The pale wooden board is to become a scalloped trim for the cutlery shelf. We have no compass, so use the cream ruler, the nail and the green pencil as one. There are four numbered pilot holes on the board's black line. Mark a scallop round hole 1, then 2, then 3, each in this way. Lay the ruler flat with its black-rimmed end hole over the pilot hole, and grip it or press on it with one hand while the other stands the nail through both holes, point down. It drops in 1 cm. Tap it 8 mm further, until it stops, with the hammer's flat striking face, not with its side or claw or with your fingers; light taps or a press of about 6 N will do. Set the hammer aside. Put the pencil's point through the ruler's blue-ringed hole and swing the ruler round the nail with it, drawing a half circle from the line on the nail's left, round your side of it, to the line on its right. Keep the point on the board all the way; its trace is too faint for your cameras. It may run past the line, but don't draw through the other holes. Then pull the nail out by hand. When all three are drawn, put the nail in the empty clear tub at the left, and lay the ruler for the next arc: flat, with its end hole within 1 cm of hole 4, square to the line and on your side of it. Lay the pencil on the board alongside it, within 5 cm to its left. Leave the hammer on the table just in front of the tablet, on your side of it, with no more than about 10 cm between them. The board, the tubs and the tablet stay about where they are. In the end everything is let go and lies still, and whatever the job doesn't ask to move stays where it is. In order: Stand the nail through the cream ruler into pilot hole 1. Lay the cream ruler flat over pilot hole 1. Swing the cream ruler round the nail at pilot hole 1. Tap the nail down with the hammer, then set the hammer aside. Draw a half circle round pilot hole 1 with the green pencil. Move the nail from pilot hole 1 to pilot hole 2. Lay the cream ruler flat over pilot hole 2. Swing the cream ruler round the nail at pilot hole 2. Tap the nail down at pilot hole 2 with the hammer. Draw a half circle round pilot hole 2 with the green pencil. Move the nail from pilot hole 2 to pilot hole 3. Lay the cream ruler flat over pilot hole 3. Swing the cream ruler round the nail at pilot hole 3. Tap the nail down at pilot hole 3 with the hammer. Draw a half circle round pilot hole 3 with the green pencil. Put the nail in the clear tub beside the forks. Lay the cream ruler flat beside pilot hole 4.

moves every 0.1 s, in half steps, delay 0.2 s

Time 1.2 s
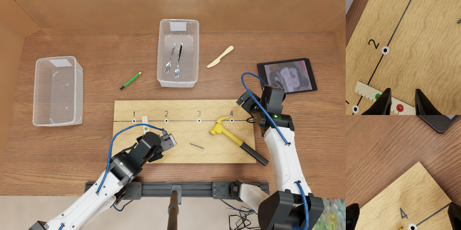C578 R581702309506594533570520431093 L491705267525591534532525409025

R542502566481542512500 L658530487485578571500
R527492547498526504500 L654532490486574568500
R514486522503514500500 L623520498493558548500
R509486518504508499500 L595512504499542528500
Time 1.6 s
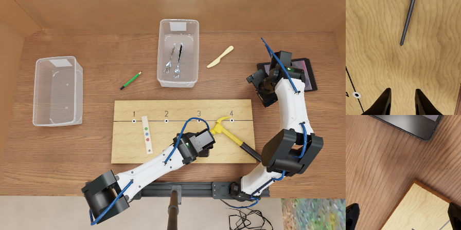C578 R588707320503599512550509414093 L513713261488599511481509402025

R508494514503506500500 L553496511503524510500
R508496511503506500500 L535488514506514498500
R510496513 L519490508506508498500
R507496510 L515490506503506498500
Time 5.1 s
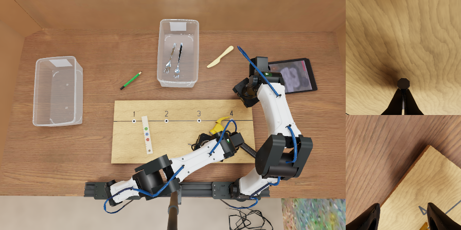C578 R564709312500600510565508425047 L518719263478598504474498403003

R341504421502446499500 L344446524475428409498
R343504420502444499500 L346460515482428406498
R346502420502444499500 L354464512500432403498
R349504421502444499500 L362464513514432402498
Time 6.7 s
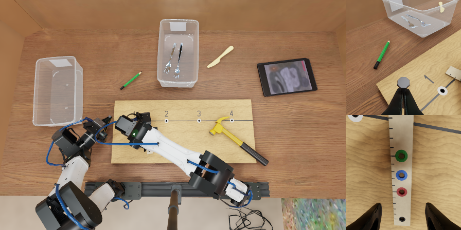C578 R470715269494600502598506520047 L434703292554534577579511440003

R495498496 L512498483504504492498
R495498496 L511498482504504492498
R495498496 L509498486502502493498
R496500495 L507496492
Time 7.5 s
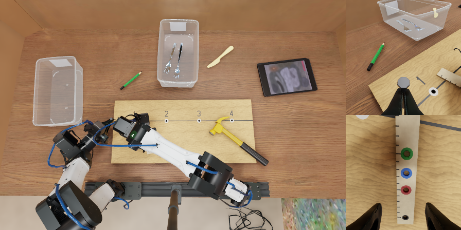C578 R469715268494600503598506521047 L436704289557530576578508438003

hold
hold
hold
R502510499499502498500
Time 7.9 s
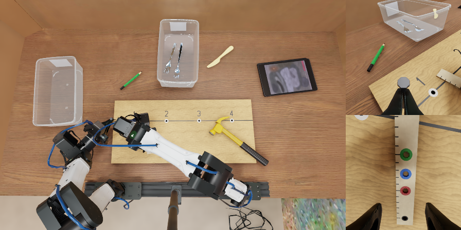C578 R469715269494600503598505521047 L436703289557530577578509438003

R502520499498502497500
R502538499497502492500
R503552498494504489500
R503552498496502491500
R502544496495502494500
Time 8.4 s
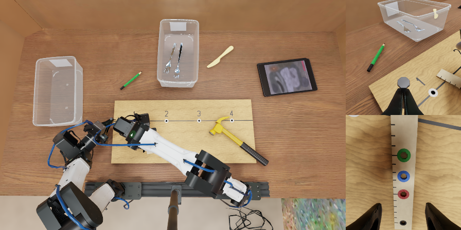C578 R470720268498600501598501521047 L436703289557530577578508439003

R503536498496504495500
R505536496496504495500
R505538496495504494500
R506542495495504494500
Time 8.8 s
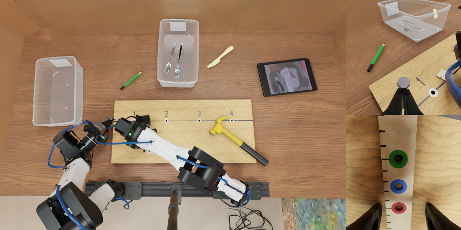C578 R470725268502600499598498521046 L436703289557530577578508439003

R506540495495504494460
R506538495495504494460
R518526497497504492475
R514516499498504494475
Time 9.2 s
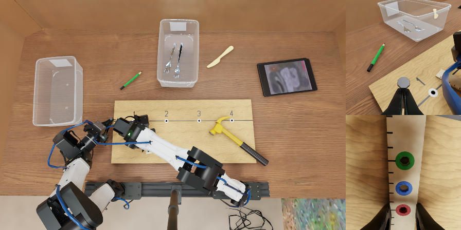C578 R468725268500600499598500521026 L436703289557530577578509439003

R514494499499506496475
R511470502500508497490
R504454505501532502490
R486442511505556506490
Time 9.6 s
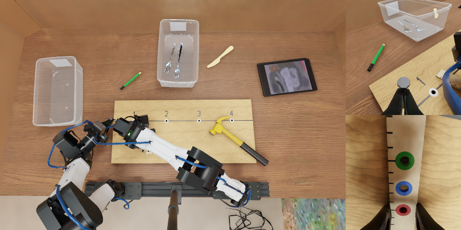C578 R470724267503600498598498521026 L436703289557530577579509439003

R475452514506596511490
R469468516504626512490
R473488510502636509490
R476504508498634507490
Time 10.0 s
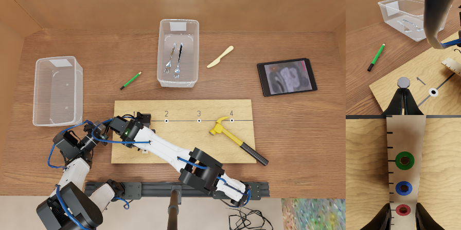C578 R467718269499600500599501486026 L436703289557530577579509439003

R487524502496602501490
R493536500495574496490
R497536500496544495490
R497534500498526497490
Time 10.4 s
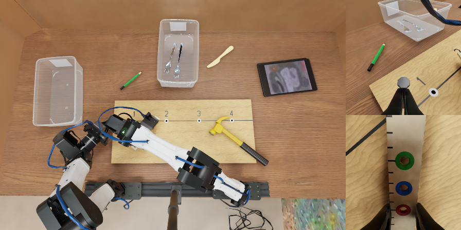C578 R463720271499600500578501438026 L436703289557530577579509439003

R497524500500514500490
R498516501500510500490
R502512499500506500490
R503510498
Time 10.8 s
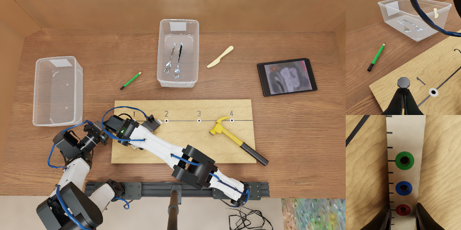C578 R463724271501600499573499431026 L436703289557530577579509439003

R503510498
R506510498
R505510496
R506510498
R509510496
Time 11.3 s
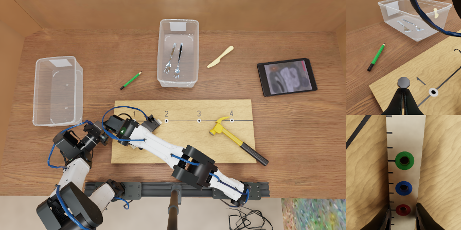C578 R462724271500600500572500430026 L436703289557530577579509439003

R509510496
R505506496
hold
hold
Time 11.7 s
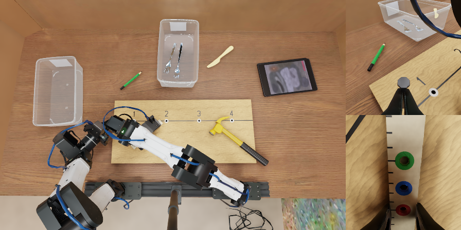C578 R463725271501600500571499430026 L436703289557530577579509439003

R502502499500500500521
R502500499500500500521
R502482499500500500517
R503464500
R501440504498486504500
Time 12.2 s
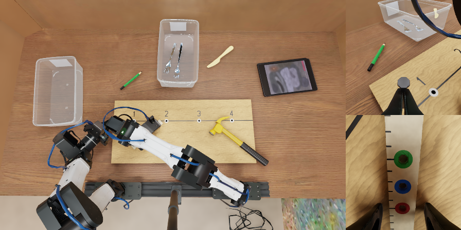C578 R463725270501600499571499429045 L436703289557530577579509439003

R498416511496472508500
R486414518491436522500 L520502500500510500498
R483422518484406532500 L542504499500518500498
R490434517482382539500 L564508499500526500498
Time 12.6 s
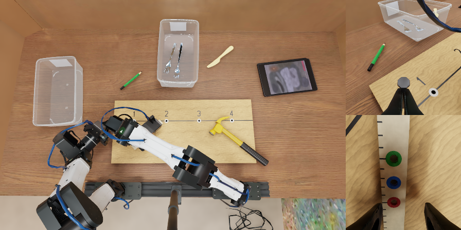C578 R465719269504600496578494437045 L436703289557530577578509439003

R489434516480370547500 L579510499499532498498
R490436513485362556500 L560512497499524498498
R488434511488358564500 L538512497496516498498
R490438510494360572500 L518510497496508498498
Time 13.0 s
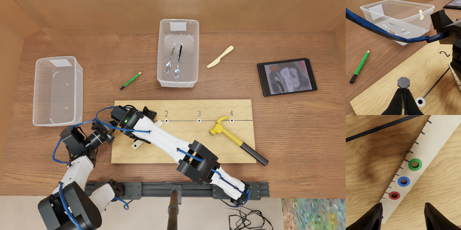C578 R467717272497598483599501488045 L447703289567530568568510428003

R493440510499360578500 L510508497496506498498
R498444507505362584500 L507508500
R496446508510366590500 L506506501
R496448505516370595500 L506504501
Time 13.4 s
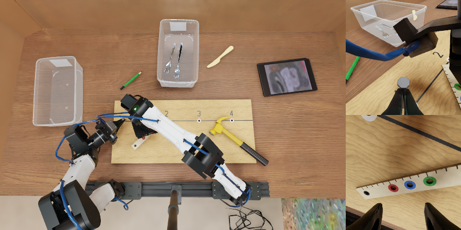C578 R470716274484594469583529548045 L448704289569530566567509426003

R494450505523372600500 L506504501
R495450504528376604500 L504502502
R492452503533380608500 L502498503
R490452503541386612500 L501496504
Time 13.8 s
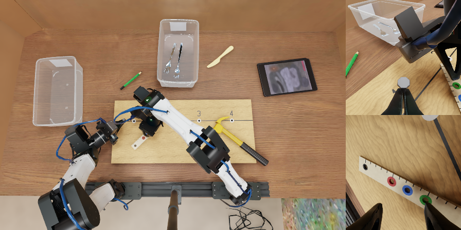C578 R472718276470586458526549583045 L449705288569531565566508426003

R490456503545390614500 L498494504
R490456500546402608500 L498494504
R488454501545414604500 L500494503
R489456498534438579500 L500496503
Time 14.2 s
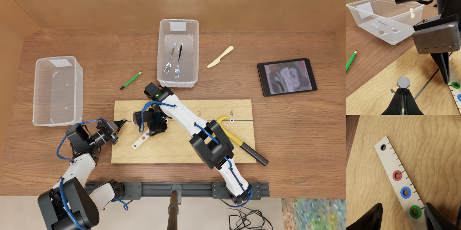C578 R472720278457577452467536587045 L449705289570531565566507425003

R489456498524458559500 L500496503
R489458498514476542500
R491460502507486530500
R492462503502492523500
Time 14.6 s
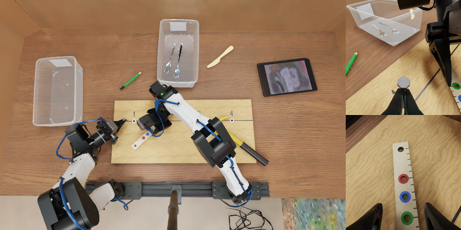C578 R472719277448569449434506575045 L449705289570531565566508425003

R492462506503496520500
R493464508502498519500
R493464508500500517500
R493466508501500514500
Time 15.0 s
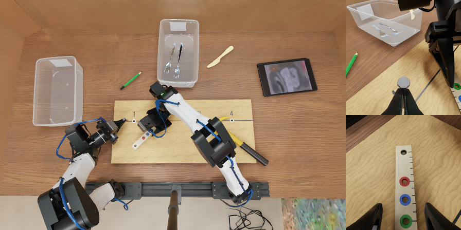C578 R471718277447567448431502573045 L449705289570531565566508425003

R494472505501500512500
R494476502503500508500
R495480504
R497486502
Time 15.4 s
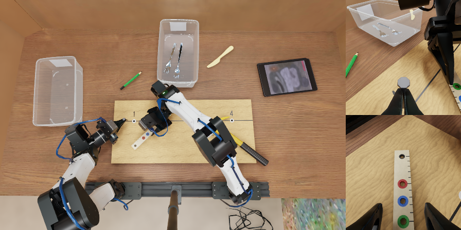C578 R471716278444564447431500573045 L449705289570531565566508425003

R498496501
hold
hold
hold
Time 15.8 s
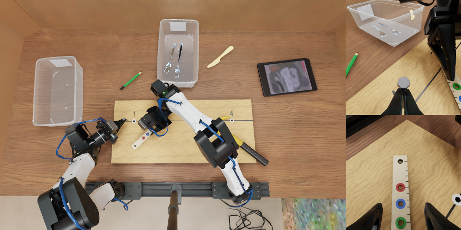C578 R471714278443563448431498573045 L449705289570530565566508425003

R502512499498500497500
R504522499498498497500
R504544499498496497500
R504564499496494495500
R509580496494494492500
R510592493490496490500
R511584492489498488500
R513576490489498488500
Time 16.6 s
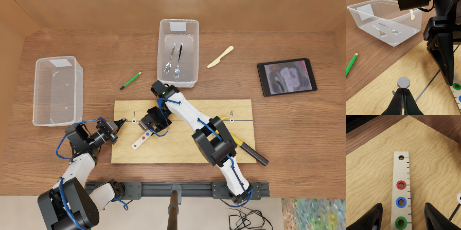C578 R471719278444563446430498571045 L449705289570530565566508425003

R513564490490498490460
R511554492493498490460
R509542496495498494476
R509538496497498492476
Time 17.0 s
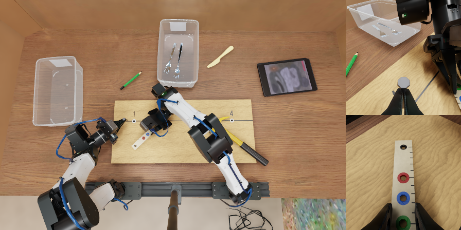C578 R471724277445563444430502571025 L449705289570530565566508425003

R506524498498498494476
R504510502500498497490
R501484502504504495490
R500458500505508494490
R505444504510534483490
R512442506512560473490
R524474499503594468490
R529512496492618469490
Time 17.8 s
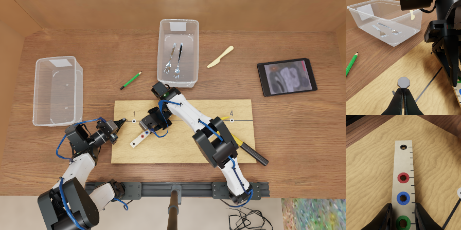C578 R471715280439567458439494579025 L449705289570530565566508425003

R534552489473626480490
R537574492461626492487
R534572495459602496500
R530560497462578496500
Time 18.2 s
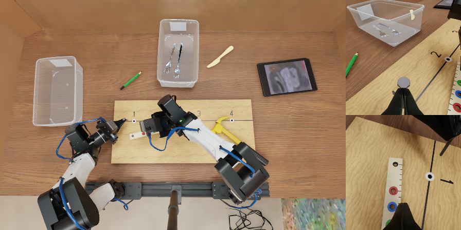C578 R472713280425566499488487598000 L449705289570530565566508425003

R500500500500500500500
R500500500500500500500
R492492503507496502500
R493494508
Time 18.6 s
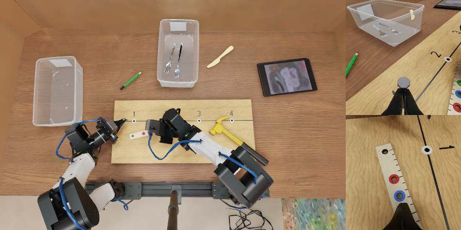C578 R475719277426567506506498600000 L449705289570530565566508425003

R500504503
R500504503
R500504503
R501502504498498501540
R500500507498492501540
R493492508501474504529
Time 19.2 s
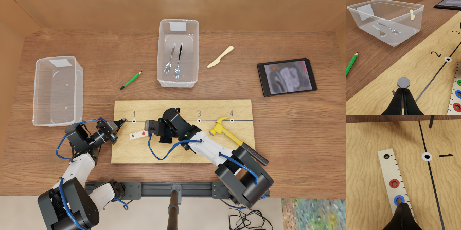C578 R474717278425566507506496600017 L449705289570530565566508425003

R488484514503460508507
R482484513506454511500
R484496505504456509500
R491520492500466507500
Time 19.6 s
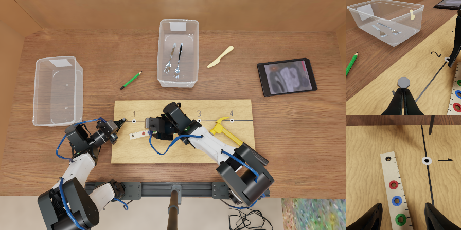C578 R474714281424565497495498600045 L449705289570530565566508425003

R498538487498476504500
R504562485494482499500
R505576486494486495500
R506576488492490493500
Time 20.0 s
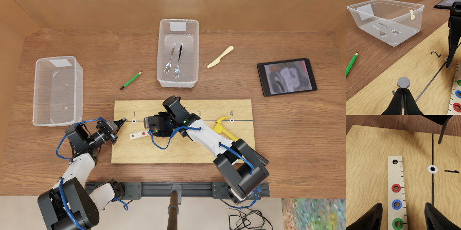C578 R473716279423563487482498598045 L449705289570530565566508425003

R507570490492494493500
R506556491492494496500
R507550490491496494500
R506538491492496496460
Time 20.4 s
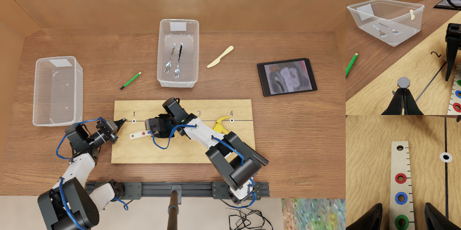C578 R474723278425564484480501598045 L449705289570530565566508425003

R505530494495496496460
R504524495498496497475
R503514498499496498475
R502502499499498498475
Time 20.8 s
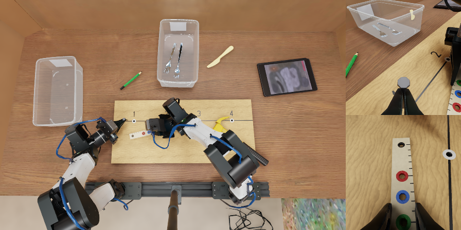C578 R474724278425564483479501598026 L449705289570530565566508425003

R502490499
R503476500499516498490
R501464504500534497490
R508478504497560492490
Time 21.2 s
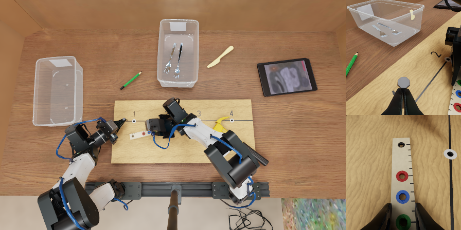C578 R474723278425564484480501598026 L449705289570530565566508425003

R513504500489576486490
R519526498482568483490
R522534506482554483490
R518526511489536488490
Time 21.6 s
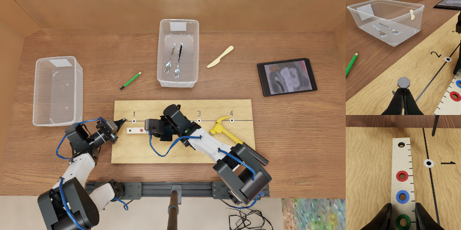C578 R473718278424564506507499600026 L449705289570530565566508425003

R513516508495522494490
R508510501499512496490
R506510498499506496490
R505510496
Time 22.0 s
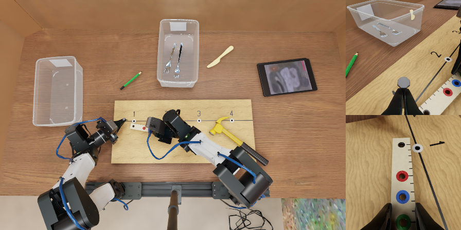C578 R475720280427567514521503598026 L449705289570530565566508425003

R504508495
R504508495
R503506498
hold
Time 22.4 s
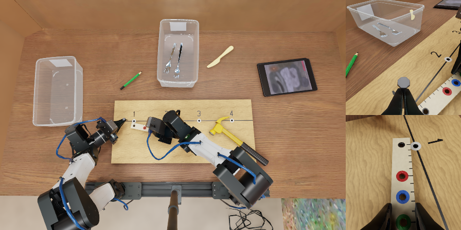C578 R475720280428568515522503597026 L449705289570530565566508425003

hold
hold
R501502504501502502490
R501504512501504502490
R496510521502506503490 L504504502
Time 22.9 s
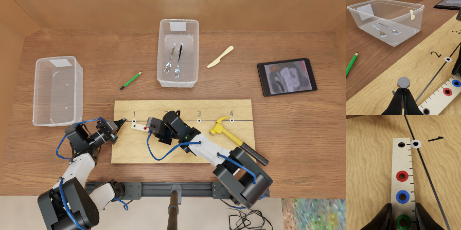C578 R476721280429568515523502597026 L449705289570530565566508425003

R494518529504510505490 L508508504
R496530528501508504490 L516522508493502498498
R503546520496508498490 L523538508488504497498
R508546511494506495490 L519546506486502498498
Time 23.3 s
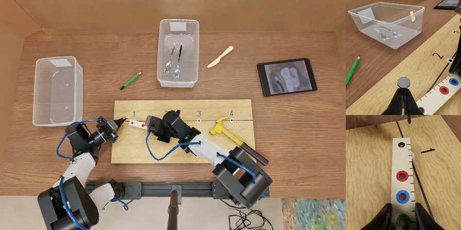C578 R473719283425563520525498597026 L450704291571529564564512424003

R510534510495504496490 L514544505487500500498
R509528508495504496490 L506532501490498500498
R509530506495504496490 L502524499490498500498
R509530506495502496490 L499514498494496502498
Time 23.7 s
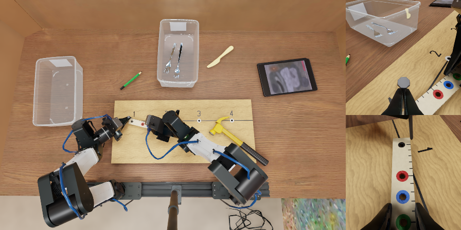C578 R473721284425563521526499596026 L453709292573531561562508422003

R509530506495502496490 L499510498
R508522504495502496490 L499510498
R503510500 L499508498
L500508497
